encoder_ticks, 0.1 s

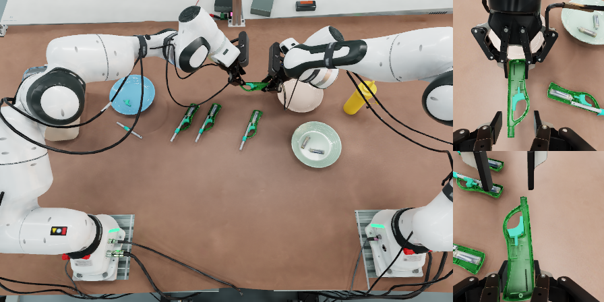R joints 10 39 24 -107 33 158 -87, 574 -105 81, 5 53 -85, 99 -10 0, 37. L joints -1 53 -47 -87 18 142 49, 571 -10 144, -2 -47 -88, -100 5 0, 46. Camera -40 44 1050, 33 1 -95, -2 -100 -2
2167,2487,2317,830,2420,3847,1062,37,2032,2655,1519,1061,2258,3659,2608,46

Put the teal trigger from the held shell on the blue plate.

2167,2487,2317,830,2420,3847,1062,0,2005,2661,1536,1087,2260,3654,2577,46
